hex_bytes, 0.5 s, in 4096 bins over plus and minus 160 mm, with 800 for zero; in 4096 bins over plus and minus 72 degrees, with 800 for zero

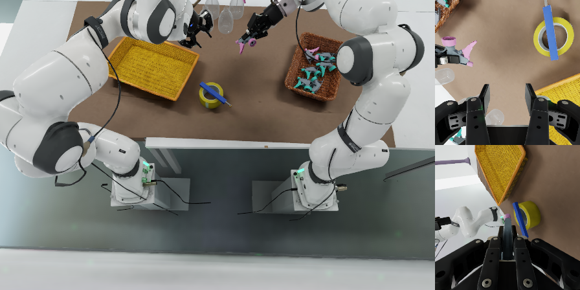R 120 839 771, -77 47 -43, 48 87 10, 15. L -48 739 670, 36 90 23, -74 43 -52, 48. Camera 1054, 0 94 33, 100 0 0

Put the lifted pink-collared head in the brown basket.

62BC2532C69996F96FFEE8018027FE800800800770
